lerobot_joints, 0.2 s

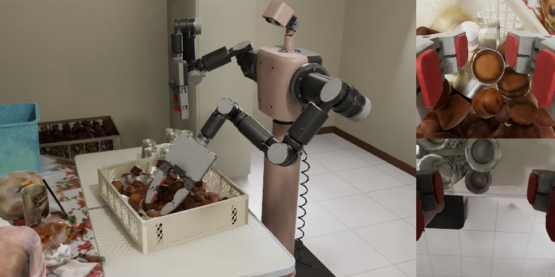R joints -26 72 -117 111 80 -146 -109, 332 -416 217, -2 1 -100, 1 -100 -1, 106. L joints -124 -98 144 -92 10 97 -103, 621 250 108, 62 3 -79, 60 -67 44, 51. Camera 955 1675 886, -32 -88 -34, -94 34 0
{"right_j1.pos": -26.0, "right_j2.pos": 71.6, "right_j3.pos": -117.5, "right_j4.pos": 111.0, "right_j5.pos": 79.5, "right_j6.pos": -146.2, "right_j7.pos": -109.2, "right_grip.pos": 100, "left_j1.pos": -123.8, "left_j2.pos": -98.3, "left_j3.pos": 143.5, "left_j4.pos": -91.9, "left_j5.pos": 9.5, "left_j6.pos": 97.5, "left_j7.pos": -102.6, "left_grip.pos": 48}

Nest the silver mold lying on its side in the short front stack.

{"right_j1.pos": -26.0, "right_j2.pos": 71.6, "right_j3.pos": -117.5, "right_j4.pos": 111.0, "right_j5.pos": 79.5, "right_j6.pos": -146.2, "right_j7.pos": -109.2, "right_grip.pos": 100, "left_j1.pos": -123.8, "left_j2.pos": -98.4, "left_j3.pos": 143.6, "left_j4.pos": -88.6, "left_j5.pos": 9.8, "left_j6.pos": 94.5, "left_j7.pos": -102.9, "left_grip.pos": 49}
